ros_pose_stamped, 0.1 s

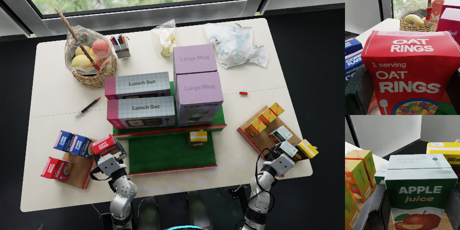R 267 -414 123, 64 -75 -13, -76 -65 1, 47. L 327 234 187, 89 43 -13, 43 -90 1, 66. Camera 177 5 926, 31 -1 -95, -9 -100 -1
right_pose: {position: {x: 0.2666, y: -0.4145, z: 0.1228}, orientation: {x: 0.684, y: -0.313, z: 0.597, w: 0.277}}
right_gripper: {position: 0.0475}
left_pose: {position: {x: 0.3267, y: 0.2340, z: 0.1872}, orientation: {x: -0.734, y: -0.169, z: -0.642, w: 0.144}}
left_gripper: {position: 0.0657}

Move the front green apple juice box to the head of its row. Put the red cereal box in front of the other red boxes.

right_pose: {position: {x: 0.2800, y: -0.4035, z: 0.1228}, orientation: {x: 0.690, y: -0.311, z: 0.595, w: 0.273}}
right_gripper: {position: 0.0322}
left_pose: {position: {x: 0.3151, y: 0.2656, z: 0.1946}, orientation: {x: -0.724, y: -0.218, z: -0.627, w: 0.190}}
left_gripper: {position: 0.0513}
